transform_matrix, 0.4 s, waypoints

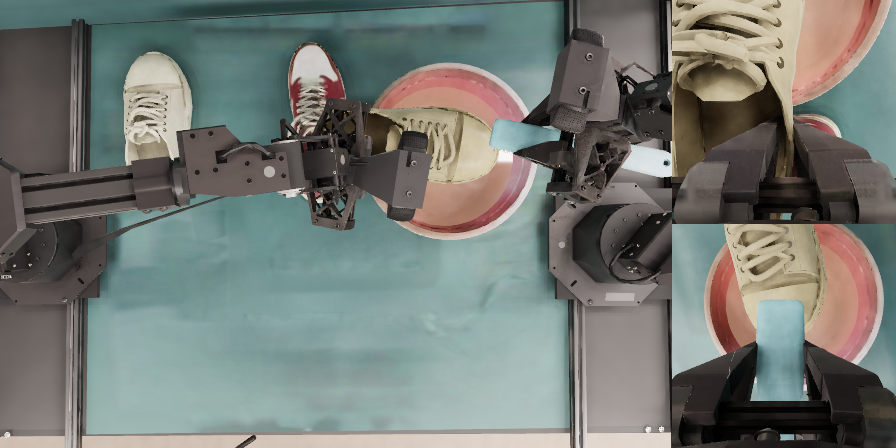R 126 -237 262, 5 50 -86, 97 -25 -9, 30. L 108 -47 188, 15 -39 -91, -97 13 -22, 3. Camera 4 -9 854, 3 0 -100, 0 -100 0
right matrix: 0.257 0.965 0.050 0.126 0.828 -0.246 0.504 -0.237 0.499 -0.088 -0.862 0.262; gripper: 0.030
left matrix: -0.199 -0.968 0.154 0.108 -0.911 0.125 -0.393 -0.047 0.361 -0.219 -0.906 0.188; gripper: 0.003

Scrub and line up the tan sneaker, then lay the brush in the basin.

right matrix: 0.039 0.960 0.277 0.110 0.876 -0.167 0.453 -0.233 0.481 0.225 -0.847 0.263; gripper: 0.000
left matrix: -0.192 -0.972 0.133 0.124 -0.915 0.128 -0.383 -0.040 0.355 -0.195 -0.914 0.194; gripper: 0.000
